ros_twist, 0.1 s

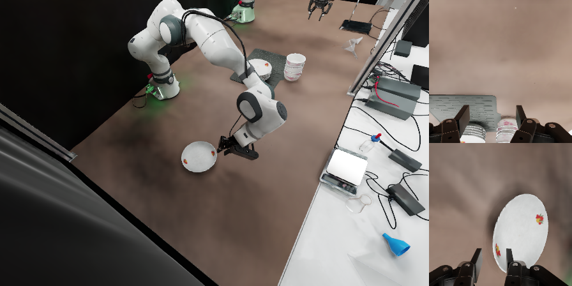R 574 -765 78, -53 -32 -79, -68 -40 62, 34. L 581 394 174, 1 -60 -80, 100 2 0, 64. Camera 850 -1139 860, -36 42 -83, 83 55 -8

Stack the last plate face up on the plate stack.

right_twist: {linear: {x: -0.053, y: -0.029, z: -0.085}, angular: {x: 0.00, y: 0.00, z: 0.00}}
right_gripper: {position: 0.034}
left_twist: {linear: {x: 0.000, y: 0.000, z: 0.000}, angular: {x: 0.00, y: 0.00, z: 0.00}}
left_gripper: {position: 0.065}
